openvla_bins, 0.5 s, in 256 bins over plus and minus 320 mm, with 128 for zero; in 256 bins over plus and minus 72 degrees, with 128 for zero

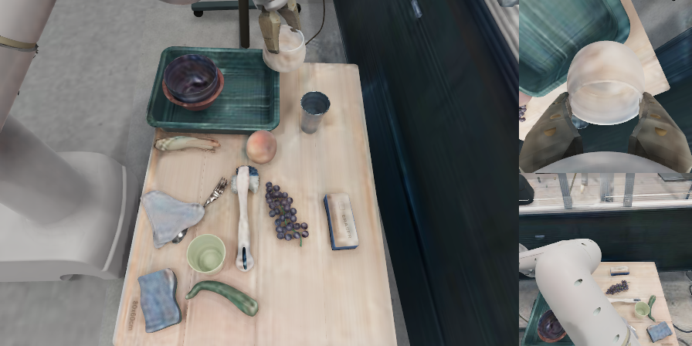R 64 -341 846, 28 61 74, 60 -71 35, 96. Camera 768, 1 -45 -89

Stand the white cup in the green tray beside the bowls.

95 141 127 126 142 154 151
